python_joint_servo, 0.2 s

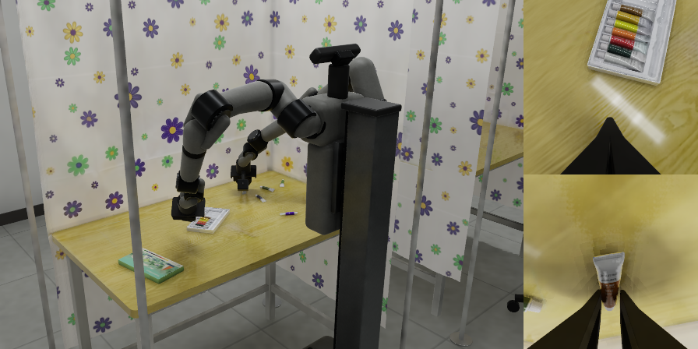R joints -59 5 -84 -45 -37 0 -53, 559 -86 17, 27 -23 -93, 63 78 -1, 15. L joints -34 97 -75 -115 48 -6 -13, 306 319 84, 50 -40 -77, -63 -78 0, 0. Camera -1088 1146 823, 73 -59 -34, -63 -78 0
right.servo_j([-1.030, 0.093, -1.473, -0.786, -0.643, 0.003, -0.933])
right.gripper.move(0.015)
left.servo_j([-0.602, 1.693, -1.309, -2.011, 0.837, -0.108, -0.225])
left.gripper.move(0.000)

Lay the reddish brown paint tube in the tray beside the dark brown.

right.servo_j([-1.023, 0.091, -1.465, -0.773, -0.649, -0.006, -0.921])
right.gripper.move(0.004)
